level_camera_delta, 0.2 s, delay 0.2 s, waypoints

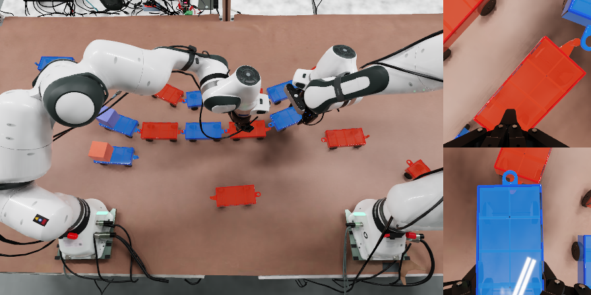R 289 977 495, -19 98 -9, -41 0 91, 72. L 58 983 443, -2 100 -2, 69 0 -73, 0. Camera 1041, -1 94 34, 100 1 0

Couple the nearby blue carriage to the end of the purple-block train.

R502516502500500500460 L504512502502500498500
